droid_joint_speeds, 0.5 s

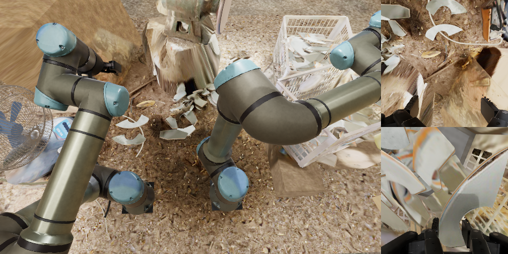R joints 25 -84 88 -113 -113 70, 280 -738 364, -22 -43 -88, 69 -71 18, 36. L joints 73 -127 113 -104 -81 -15, 375 268 416, 48 2 -88, -2 100 1, 88. Camera -192 -31 1025, 47 -2 -88, -3 -100 0

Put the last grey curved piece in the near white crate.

[-0.01, 0.05, 0.23, -0.28, 0.00, -0.01, 1.00, 0.00, 0.00, 0.00, 0.00, 0.00, 0.00, 0.00]
